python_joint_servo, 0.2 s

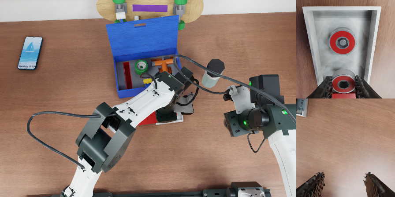R joints -1 66 60 -70 -5 -16, 223 -237 173, 25 8 -96, 27 -96 -1, 43. L joints -44 126 95 -61 -1 41, 297 -36 32, -1 2 -100, -100 -8 1, 25. Camera 23 20 891, 37 0 -93, -3 -100 -1
right.servo_j([-0.015, 1.145, 1.048, -1.218, -0.089, -0.271])
right.gripper.move(0.043)
left.servo_j([-0.772, 2.200, 1.661, -1.057, -0.009, 0.713])
left.gripper.move(0.025)

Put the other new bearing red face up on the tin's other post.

right.gripper.move(0.044)
left.servo_j([-0.769, 2.220, 1.667, -1.063, -0.010, 0.717])
left.gripper.move(0.000)
